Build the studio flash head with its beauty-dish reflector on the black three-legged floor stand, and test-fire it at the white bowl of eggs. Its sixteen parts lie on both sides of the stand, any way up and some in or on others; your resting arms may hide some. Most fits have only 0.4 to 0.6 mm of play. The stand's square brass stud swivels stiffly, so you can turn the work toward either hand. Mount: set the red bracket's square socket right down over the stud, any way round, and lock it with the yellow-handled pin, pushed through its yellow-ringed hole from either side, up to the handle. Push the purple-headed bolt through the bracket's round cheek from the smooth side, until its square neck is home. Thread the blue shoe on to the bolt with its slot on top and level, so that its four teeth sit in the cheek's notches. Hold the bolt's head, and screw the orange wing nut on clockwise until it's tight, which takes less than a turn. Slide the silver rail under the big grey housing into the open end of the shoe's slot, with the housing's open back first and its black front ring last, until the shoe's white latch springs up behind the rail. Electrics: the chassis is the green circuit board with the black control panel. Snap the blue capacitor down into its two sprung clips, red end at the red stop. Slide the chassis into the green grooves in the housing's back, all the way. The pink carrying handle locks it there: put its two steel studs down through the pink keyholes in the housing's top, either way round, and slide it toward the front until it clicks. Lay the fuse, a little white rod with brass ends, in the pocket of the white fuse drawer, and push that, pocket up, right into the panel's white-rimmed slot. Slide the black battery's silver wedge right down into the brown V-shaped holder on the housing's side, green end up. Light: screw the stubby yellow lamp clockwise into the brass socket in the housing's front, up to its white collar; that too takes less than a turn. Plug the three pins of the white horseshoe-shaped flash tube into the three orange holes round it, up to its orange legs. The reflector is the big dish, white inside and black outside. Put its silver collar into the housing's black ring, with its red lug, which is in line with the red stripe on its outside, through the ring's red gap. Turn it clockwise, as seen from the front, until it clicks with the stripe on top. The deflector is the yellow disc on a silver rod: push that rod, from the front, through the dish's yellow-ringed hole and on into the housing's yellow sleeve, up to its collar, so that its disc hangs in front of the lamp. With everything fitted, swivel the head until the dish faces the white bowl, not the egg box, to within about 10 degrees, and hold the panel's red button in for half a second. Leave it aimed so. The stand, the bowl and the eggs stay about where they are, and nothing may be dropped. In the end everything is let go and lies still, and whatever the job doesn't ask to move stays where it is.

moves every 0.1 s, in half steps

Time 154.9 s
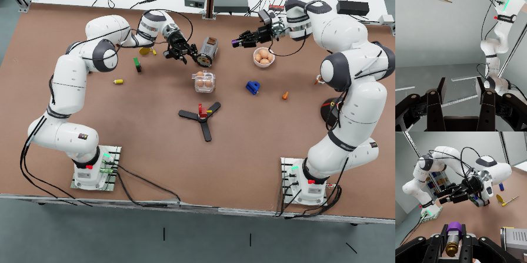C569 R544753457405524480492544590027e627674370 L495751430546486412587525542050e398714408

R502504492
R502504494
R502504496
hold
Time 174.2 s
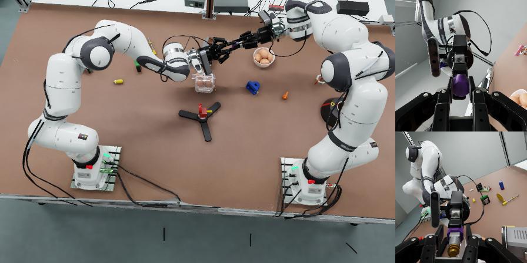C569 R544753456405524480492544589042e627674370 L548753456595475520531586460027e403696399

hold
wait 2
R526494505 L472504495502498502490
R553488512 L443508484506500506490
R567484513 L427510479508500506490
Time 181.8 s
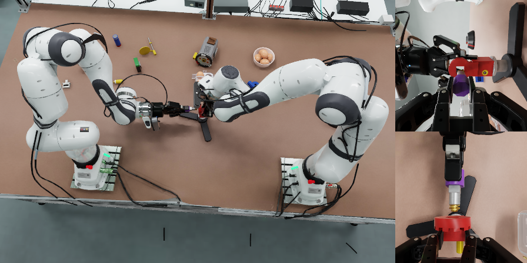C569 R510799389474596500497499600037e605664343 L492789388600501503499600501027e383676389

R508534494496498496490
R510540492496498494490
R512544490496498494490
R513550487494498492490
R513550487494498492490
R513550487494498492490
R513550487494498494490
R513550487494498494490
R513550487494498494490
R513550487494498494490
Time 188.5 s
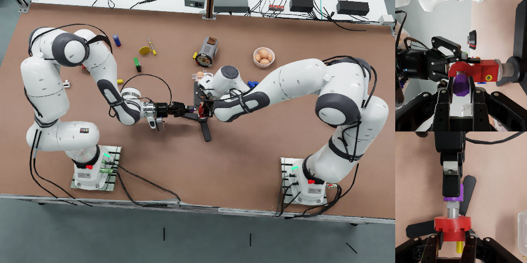C569 R510799389474597500497499600037e605664343 L497789388600500504500600502027e385678391

R513550487494498494490 L494500500
R513550487494498494490 L494500500
R513550487494498494490 L494500500
R513550487494498494490 L496500500
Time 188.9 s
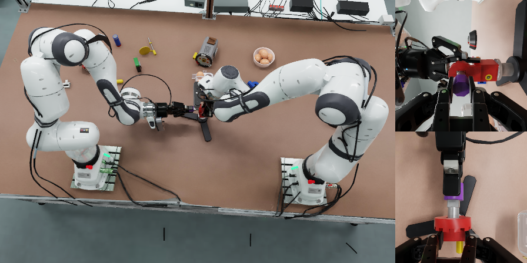C569 R510799389474597500497499600037e605664343 L497789388600499504501600502027e385678391

R513550487494498494490
R513550487494498494490
R513550487494498494490 L504500500
R513550487494498494490 L510498500
R513550487494498494490 L516498499
R513550487494498494490 L522498499
R513550487494498494490 L522498499
R513550487494498494490 L528498501
R513550487494498494490 L534498501
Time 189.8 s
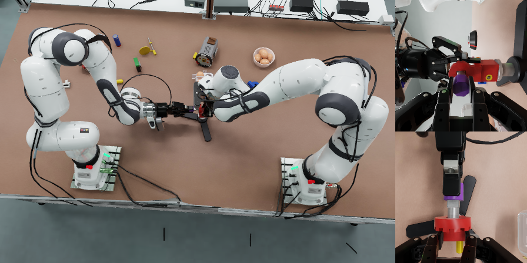C569 R510799389474597500497499600037e605664343 L497789388600499504501600502027e385679391

R513550487494498494490 L538498500
R513550487494498494490 L542498500
R513550487494498494490 L544498500
R513550487494498494490 L544498502
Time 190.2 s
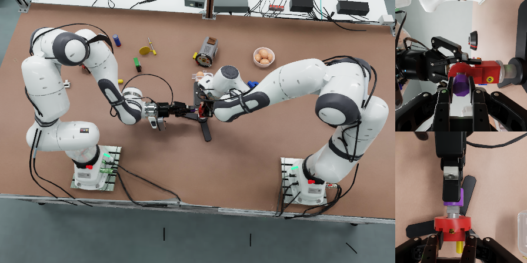C569 R510799389474597500497499600037e605664343 L499789388600498503502600502027e385680392

R513550487494498494490 L538498500
R513550487494498494490 L532498501
R513550487494498494490 L528498501
R513550487494498494490 L526498501
R513550487494498494490 L526498501
R513550487494498494490 L500500500500500500490
R513550487494498494490
R513550487494498494490
R513550487494498494490
R513550487494498494490 L506498498
R513550487494498494490 L510494498
R513550487494498494490 L516492495
R513550487494498494490 L518492495
R513550487494498494490 L522492495
R513550487494498494490 L528492495
R513550487494498494490 L528492495
R513550487494498494490 L528492495
R513550487494498494490 L528492495
R513550487494498494490 L528492495
R513550487494498494490 L528492495
R513550487494498494490 L526492495
R513550487494498494490 L526492495
R513550487494498494490 L528492495
R513550487494498494490 L524490495
R513550487494498494490 L520488493
R513550487494498494490 L524488493
R513550487494498494490 L530488493
R513550487494498494490 L534486493500502498490
R513550487494498494490 L538484492
R513550487494498494490 L540482492
R513550487494498494490 L544480492
R513550487494498494490 L544480492
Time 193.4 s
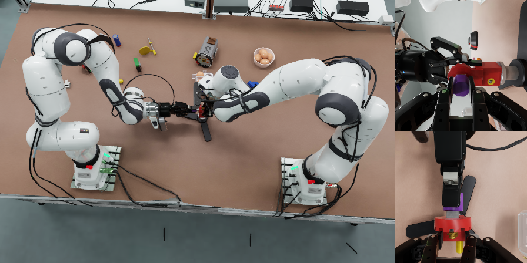C569 R510799389474597500497499600037e605664343 L500789388600498503502600502027e386680392

R513550487494498494490 L544482492
R513550487494498494490 L544482492
R513550487494498494490 L544482492
R513550487494498494490 L544482492
R513550487494498494490 L544482492
R513550487494498494490 L544482492
R513550487494498494490 L544482492
R513550487494498494490 L536484493
R513550487494498494490 L530488493
R513550487494498494490 L524492493500500500490
R513550487494498494490 L518496493
R513550487494498494490 L518502489506500504490
R513550487494498494490 L517508483512502506490
R513550487494498494490 L516510501506498506490
R513550487494498494490 L515510517498494504490
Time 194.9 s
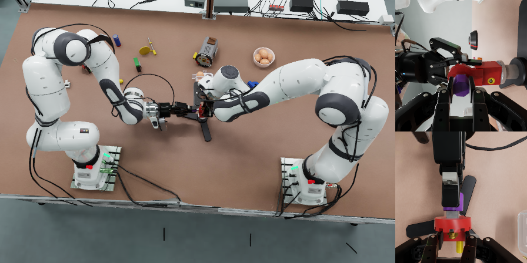C569 R510799389474597500497499600037e605664343 L500789388600498503502600504027e386680392

R513550487494498494490 L519496529488492500490
R513550487494498494490 L522484539484490497490
R513550487494498494490 L527474521490496494490
R513550487494498494490 L530466501498500492490
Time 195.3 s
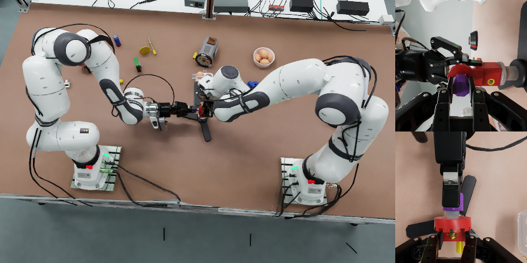C569 R510799389474597500497499600037e605664343 L501789388600498503502600501027e386680392

R513550487494498494490 L529476481508504496490
R513550487494498494490 L528488461514508499490
R513550487494498494490 L523502467508506504490
R513550487494498494490 L517518473500504508490
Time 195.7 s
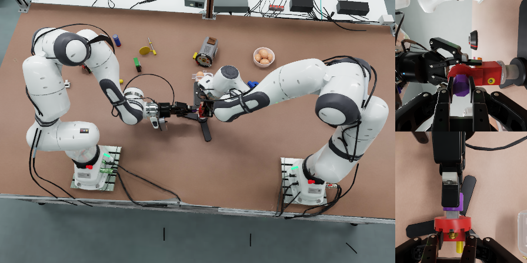C569 R510799389474597500497499600037e605664343 L501789388600498503502600504027e386680392

R513550487494498494490 L516516493492500506490
R513550487494498494490 L514516507486496507490
R513550487494498494490 L513514521484494505490
R513550487494498494490 L513514521484494505490
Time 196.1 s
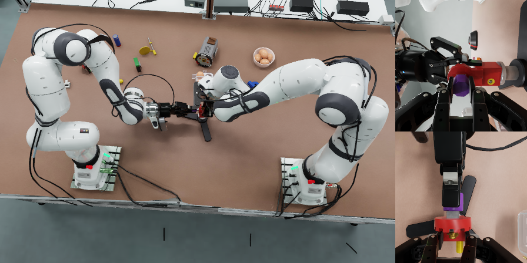C569 R510799389474597500497499600037e605664343 L501789388600498503502600501027e386680392

R513550487494498494490 L517502519494494502490
R513550487494498494490 L521488519500496498490
R513550487494498494490 L523490513
R513550487494498494490 L522492507502498500490
R513550487494498494490 L522492501
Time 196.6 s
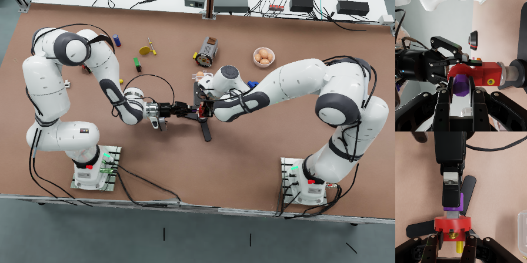C569 R510799389474597500497499600037e605664343 L501789388600498503502600500027e386680392

R513550487494498494490 L522494499504500500490
R513550487494498494490 L522494499
R513550487494498494490 L522494499
R513550487494498494490 L522494499
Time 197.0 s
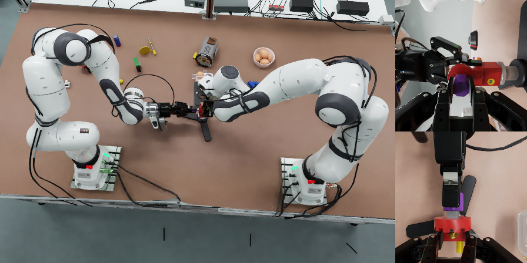C569 R510799389474597500497499600037e605664343 L501789388600498503502600501027e386680392

R513550487494498494490 L522494499
R513550487494498494490 L522494499
R513550487494498494490 L522494499
R513550487494498494490 L522494499
R513550487494498494490 L522494499
R513550487494498494490 L522490493
R513550487494498494490 L520484489502502498490
R513550487494498494490 L526484489
R513550487494498494490 L530486489
R513550487494498494490 L534484489
R513550487494498494490 L538482488
R513550487494498494490 L540480488500502496490
R513550487494498494490 L544478488
R513550487494498494490 L544478488
R513550487494498494490 L544478488
R513550487494498494490 L544478488
R513550487494498494490 L544478488
R513550487494498494490 L542478488
R513550487494498494490 L542478488
R513550487494498494490 L542478488
R513550487494498494490 L542478488
R513550487494498494490 L536482489
R513550487494498494490 L530486491
R513550487494498494490 L524490491500502498490
R513550487494498494490 L518494493
R513550487494498494490 L517502487506504502490
R513550487494498494490 L517510481512504504490
R513550487494498494490 L516510499506500504490
R513550487494498494490 L515512519498496504490
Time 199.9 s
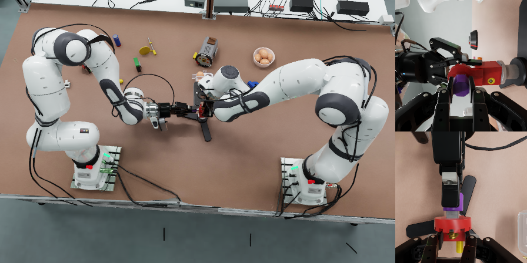C569 R510799389474597500497499600037e605664343 L501789388600498504502600504027e386680392

R513550487494498494490 L519496531488494498490
R513550487494498494490 L522480543482492493490
R513550487494498494490 L527472521488498490490
R513550487494498494490 L532462501498502488490
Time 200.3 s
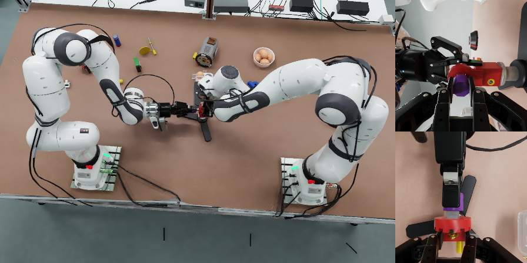C569 R510799389474597500497499600037e605664343 L501789388600498504502600500027e386680392

R513550487494498494490 L531474479510506494490
R513550487494498494490 L530486457516512497490
R513550487494498494490 L525502463510510502490
R513550487494498494490 L519518471502508506490
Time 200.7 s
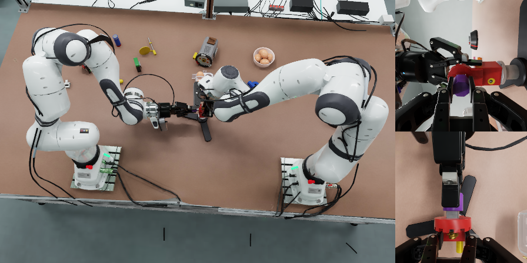C569 R510799389474597500496499600037e605664343 L501789388600498504502600504027e386680392

R513550487494498494490 L516518491492502506490
R513550487494498494490 L514516509488498504490
R513550487494498494490 L513516521484496505490
R513550487494498494490 L513516523484496505490
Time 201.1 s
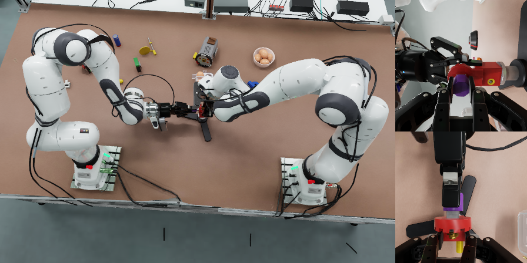C569 R510799389474597500496499600037e605664343 L501789388600498504502600501027e386680392

R513550487494498494490 L519500521494496500490
R513550487494498494490 L523486521502498496490
R513550487494498494490 L523488515
R513550487494498494490 L522490509504500498490
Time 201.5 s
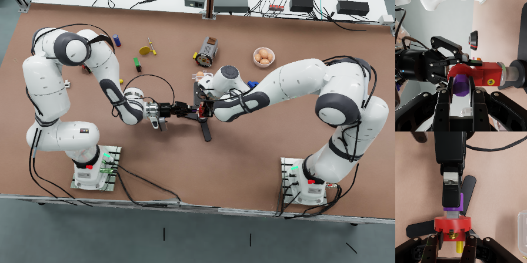C569 R510799389474597500496499600037e605664343 L501789388600498504502600500027e386680392

R513550487494498494490 L524490503
R513550487494498494490 L524492499504502498490
R513550487494498494490 L524492499
R513550487494498494490 L524492499
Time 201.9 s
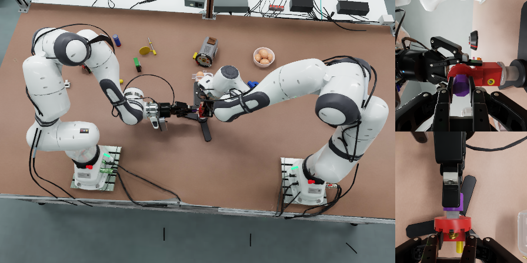C569 R510799389474597500496499600037e605664343 L501789388600498504502600501027e386680392

R513550487494498494490 L524492499
R513550487494498494490 L524492499
R513550487494498494490 L524492499
R513550487494498494490 L524492499
R513550487494498494490 L524492499
R513550487494498494490 L524492499
R513550487494498494490 L522488493
R513550487494498494490 L520484489502504496490
R513550487494498494490 L524484489
R513550487494498494490 L528484491
R513550487494498494490 L532482491502504496490
R513550487494498494490 L538480490502504496490
R513550487494498494490 L540478488502504494490
R513550487494498494490 L544478488502504494490
R513550487494498494490 L544478488502504494490
R513550487494498494490 L544478488502504494490
R513550487494498494490 L542478488502504494490
R513550487494498494490 L542478488502504494490
R513550487494498494490 L542478488502504494490
R513550487494498494490 L542478488502504494490
R513550487494498494490 L542478488502504494490
R513550487494498494490 L542478488502504494490
R513550487494498494490 L542478490490504494490
R513550487494498494490 L540480490480504495490
R513550487494498494490 L538480490468504493490
R513550487494498494490 L536480491462504494490
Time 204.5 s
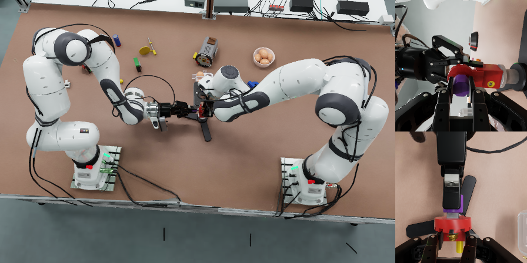C569 R510799389474597500496499600037e605664343 L501789388600498503502600493027e386681393

R513550487494498494490 L532482491460504494490
R513550487494498494490 L526482491458504496490
R513550487494498494490 L524484491454504496490
R513550487494498494490 L522484491450502496490
